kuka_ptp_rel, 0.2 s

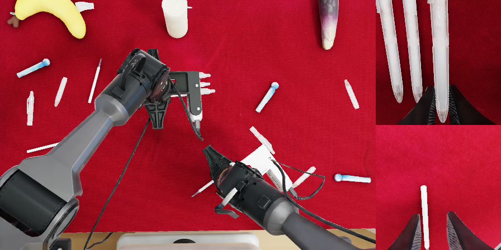R joints 48 107 -50 -2 41 106, 178 -92 55, -4 -1 -100, -81 -58 4, 21. L joints -33 132 -98 0 62 53, 364 56 51, -3 -2 -100, -100 -6 3, 10. Camera 257 -10 853, 5 0 -100, -2 -100 -1

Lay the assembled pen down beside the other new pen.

R: PTP_REL {A1 0.40, A2 0.57, A3 0.29, A4 -0.73, A5 -1.06, A6 1.39}
R: GRIP(21.9)
L: PTP_REL {A1 -0.04, A2 0.52, A3 -0.21, A4 0.51, A5 0.01, A6 0.18}
L: GRIP(0.0)
